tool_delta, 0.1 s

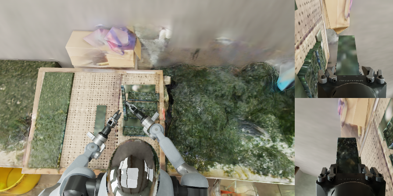R -129 1018 669, -74 -17 65, 4 95 30, 51. L -158 1041 598, 54 -27 80, -4 -95 -30, 72. Camera 1269, 2 82 57, 100 -2 0

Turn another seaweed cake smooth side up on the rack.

R500500500500500500485 L499501511500500500501
